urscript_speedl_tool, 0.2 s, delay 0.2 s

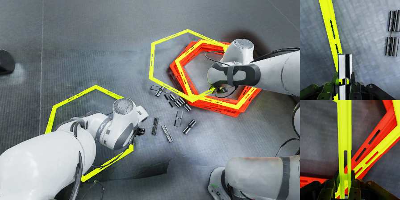R 357 803 478, 1 100 1, 45 0 -89, 24. L -92 858 239, 0 100 0, 99 0 -14, 25. Camera 925, 0 89 46, 100 0 0

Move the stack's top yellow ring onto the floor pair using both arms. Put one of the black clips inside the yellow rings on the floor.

speedl(in_tool([-0.038, -0.008, 0.001, -0.01, 0.00, -0.41]), a=5) # right
rq_move(255) # right
speedl(in_tool([0.009, -0.129, 0.001, 0.00, 0.00, 0.00]), a=5) # left
rq_move(255) # left
